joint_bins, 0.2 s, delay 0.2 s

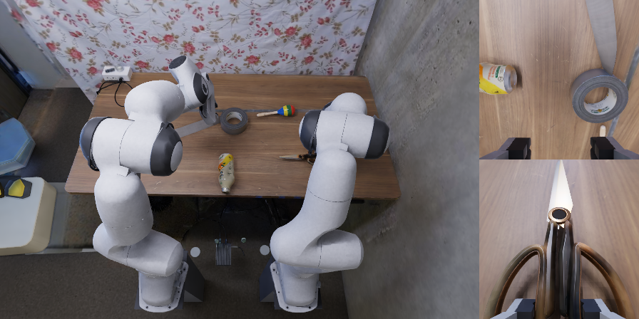R joints -5 34 -18 -123 51 130 -109, 479 -399 29, -1 47 -88, 100 1 0, 30. L joints -18 15 5 -117 -34 134 -40, 579 66 234, 3 -39 -92, 100 9 0, 42. Camera -185 -22 1163, 50 -1 -87, 0 -100 1

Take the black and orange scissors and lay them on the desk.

128 129 129 128 129 129 127 56 128 128 128 128 128 128 128 136
